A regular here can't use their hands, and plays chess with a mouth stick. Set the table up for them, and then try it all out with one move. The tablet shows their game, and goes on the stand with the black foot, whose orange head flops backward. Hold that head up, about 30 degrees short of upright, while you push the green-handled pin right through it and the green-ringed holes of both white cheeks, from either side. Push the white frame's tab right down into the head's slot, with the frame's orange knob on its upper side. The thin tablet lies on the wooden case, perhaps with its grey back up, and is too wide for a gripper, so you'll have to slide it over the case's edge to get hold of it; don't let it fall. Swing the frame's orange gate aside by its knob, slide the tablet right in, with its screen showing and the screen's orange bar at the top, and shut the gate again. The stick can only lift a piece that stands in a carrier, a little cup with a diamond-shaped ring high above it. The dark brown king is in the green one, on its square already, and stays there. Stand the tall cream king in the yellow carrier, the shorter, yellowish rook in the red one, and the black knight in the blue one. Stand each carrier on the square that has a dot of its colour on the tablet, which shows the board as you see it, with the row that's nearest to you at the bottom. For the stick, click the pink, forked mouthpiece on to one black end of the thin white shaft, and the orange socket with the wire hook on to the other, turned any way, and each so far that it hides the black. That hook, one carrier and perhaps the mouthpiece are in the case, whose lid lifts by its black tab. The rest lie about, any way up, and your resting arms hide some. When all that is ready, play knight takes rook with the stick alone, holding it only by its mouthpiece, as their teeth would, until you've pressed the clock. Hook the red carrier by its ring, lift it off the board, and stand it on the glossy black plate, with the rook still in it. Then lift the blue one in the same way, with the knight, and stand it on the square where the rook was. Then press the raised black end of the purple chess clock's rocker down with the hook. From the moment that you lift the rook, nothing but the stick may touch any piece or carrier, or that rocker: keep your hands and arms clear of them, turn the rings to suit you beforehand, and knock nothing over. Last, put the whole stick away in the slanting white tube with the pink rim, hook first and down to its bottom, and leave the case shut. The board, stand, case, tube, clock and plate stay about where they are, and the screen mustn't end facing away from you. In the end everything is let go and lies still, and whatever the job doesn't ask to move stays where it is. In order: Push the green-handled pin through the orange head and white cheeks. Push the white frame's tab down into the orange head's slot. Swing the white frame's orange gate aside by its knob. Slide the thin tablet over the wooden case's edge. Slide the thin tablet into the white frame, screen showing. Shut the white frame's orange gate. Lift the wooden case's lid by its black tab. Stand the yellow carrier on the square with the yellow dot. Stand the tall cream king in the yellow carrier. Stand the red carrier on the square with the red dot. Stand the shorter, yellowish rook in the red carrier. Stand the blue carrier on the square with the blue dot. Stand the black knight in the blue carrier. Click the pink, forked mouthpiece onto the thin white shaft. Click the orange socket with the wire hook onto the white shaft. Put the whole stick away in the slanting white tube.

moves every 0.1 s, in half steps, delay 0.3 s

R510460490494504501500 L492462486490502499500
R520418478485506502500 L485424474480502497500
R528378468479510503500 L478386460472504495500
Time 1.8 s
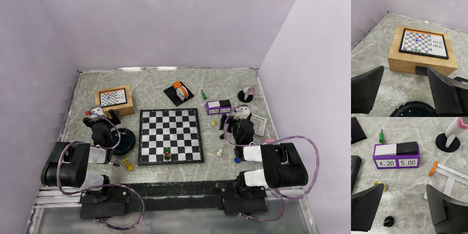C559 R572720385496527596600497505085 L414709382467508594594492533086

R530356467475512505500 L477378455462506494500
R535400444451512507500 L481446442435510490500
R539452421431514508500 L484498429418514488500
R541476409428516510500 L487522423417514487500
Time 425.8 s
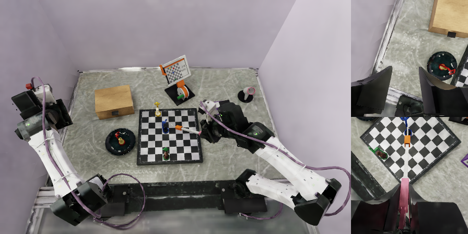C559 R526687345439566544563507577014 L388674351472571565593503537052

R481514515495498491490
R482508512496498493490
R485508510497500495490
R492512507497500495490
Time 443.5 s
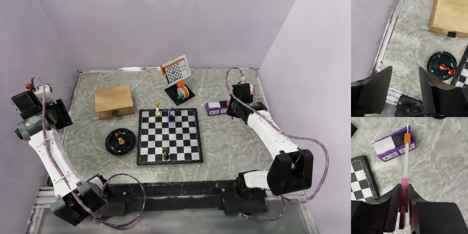C559 R569702383513574567597504477014 L388674351472571565593503537052

R500504496
R498504497
R498504497
R498504497
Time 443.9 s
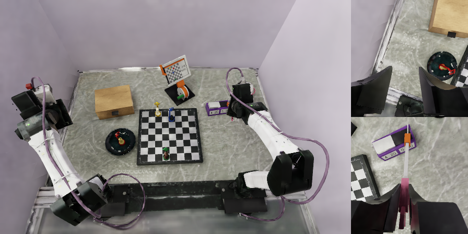C559 R569702383513574566597504477014 L388674351472571565593503537052

R501504497
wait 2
R497488499497500502490
R495474498492498502490
R490454494492498502490
R485436494495496503490
R485418490
R486402487
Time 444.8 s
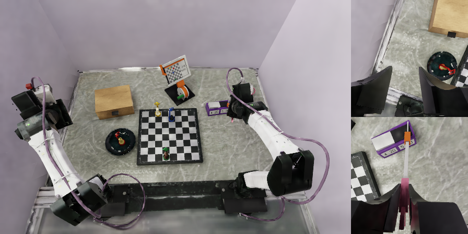C559 R569701381512577563597504477014 L388674351472571565593503537052

R509388500507504501490
R534378511507508501490
R569376533503512501490
R595392548495512498490
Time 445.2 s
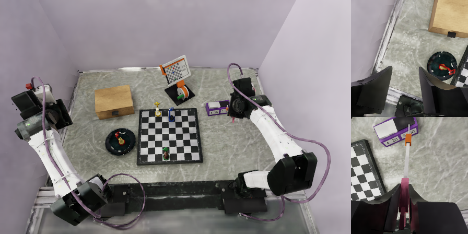C559 R567695375509582556598503480014 L388674351472571565593503537052

R605412554487508498490
R604420552486502499490
R591428545488498500490
R577434540493496499490
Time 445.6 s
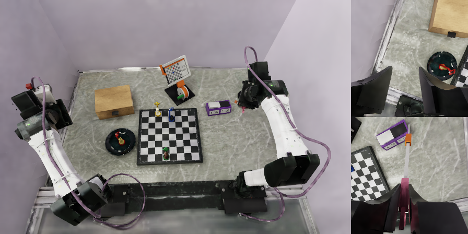C559 R576678378511584553596505471014 L388674351472571565593503537052

R561450532497494499490
R549460526499494498490
R535480526503494496490
R528492530506494494490
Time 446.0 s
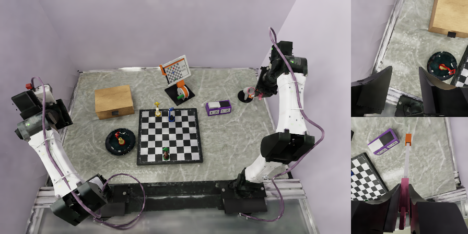C559 R590669384511589544594505466014 L388674351472571565593503537052

R523502533510494492490
R523502538512496493490
R522502540512496493490
R523502545514498492490
